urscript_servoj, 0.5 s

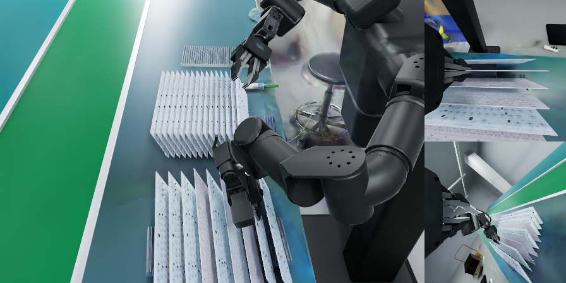R joints -67 -69 64 -150 130 -27 -6, 344 7 388, 37 88 -30, -81 15 -56, 29. L joints -90 56 -107 -122 -155 -67 70, 312 249 129, -35 -3 -93, 93 7 -36, 3. Camera 431 902 983, -1 -74 -67, -100 1 0
servoj([-1.1739, -1.1958, 1.1134, -2.6170, 2.2766, -0.4784, -0.0989]) # right
rq_move(186) # right
servoj([-1.5704, 0.9817, -1.8702, -2.1350, -2.7109, -1.1713, 1.2222]) # left
rq_move(248) # left

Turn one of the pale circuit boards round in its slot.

rq_move(183) # right
servoj([-1.5530, 0.9817, -1.8694, -2.1353, -2.7046, -1.1736, 1.2073]) # left
rq_move(255) # left
